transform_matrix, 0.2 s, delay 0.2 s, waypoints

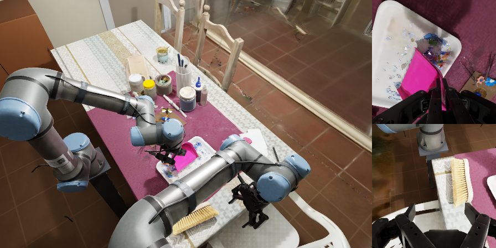R 378 -352 207, -52 10 -85, 18 98 1, 87. L 357 51 118, 9 24 -97, -55 82 15, 6. Camera 79 -459 1082, 35 50 -79, 82 -58 0
right matrix: -0.833 0.182 -0.523 0.378 0.150 0.983 0.103 -0.352 0.533 0.007 -0.846 0.207; gripper: 0.087
left matrix: -0.832 -0.548 0.090 0.357 -0.516 0.823 0.236 0.051 -0.203 0.150 -0.967 0.118; gripper: 0.006

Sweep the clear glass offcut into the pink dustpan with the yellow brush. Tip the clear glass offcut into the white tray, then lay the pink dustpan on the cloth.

right matrix: -0.831 0.181 -0.526 0.379 0.151 0.983 0.101 -0.352 0.536 0.005 -0.844 0.207
left matrix: -0.832 -0.547 0.089 0.357 -0.516 0.823 0.237 0.052 -0.203 0.151 -0.967 0.118; gripper: 0.000
